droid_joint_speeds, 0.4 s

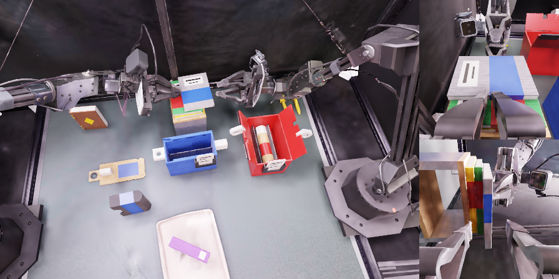R joints -67 31 35 117 81 -68, 327 -128 120, 11 99 5, 0 -5 100, 38. L joints 48 24 14 -98 36 119, 328 -7 130, 6 -91 -40, -100 -7 0, 3. Camera -122 -38 732, 43 -6 -90, -14 -99 0

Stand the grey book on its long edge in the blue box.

[0.09, 0.03, -0.09, 0.07, -0.06, 0.03, 0.31, 0.00, 0.00, 0.00, 0.00, 0.00, 0.00, 0.96]
